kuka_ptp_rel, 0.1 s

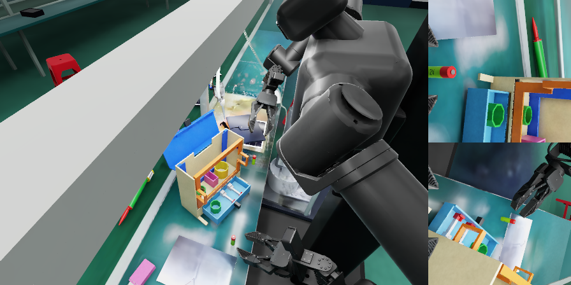R joints -28 -95 79 -122 -17 -32 31, 173 -160 187, -10 84 -54, 96 23 18, 49. L joints 62 35 -23 -97 5 -42 27, 91 211 45, 90 -16 -42, -17 -99 0, 49. Camera 47 545 788, 29 -67 -69, -92 -40 0

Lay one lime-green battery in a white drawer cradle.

R: PTP_REL {A1 1.02, A2 5.05, A3 1.31, A4 8.52, A5 -1.62, A6 -5.10, A7 1.28}
R: GRIP(49.8)
L: GRIP(50.4)
